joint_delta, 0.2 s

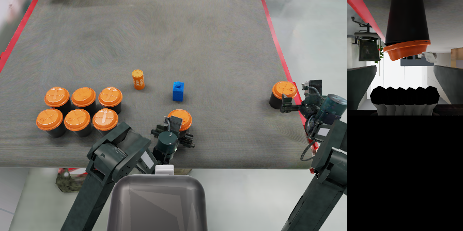R joints -31 129 80 29 -34 -12, 559 -461 127, 93 11 -35, -11 99 1, 87. L joints -39 140 60 60 -17 -3, 466 -25 28, 89 -30 -35, 32 95 1, 67. Camera -17 -1 842, 55 0 -84, 2 -100 2

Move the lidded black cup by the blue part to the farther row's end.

R504573500585507503501 L500475494473484489489
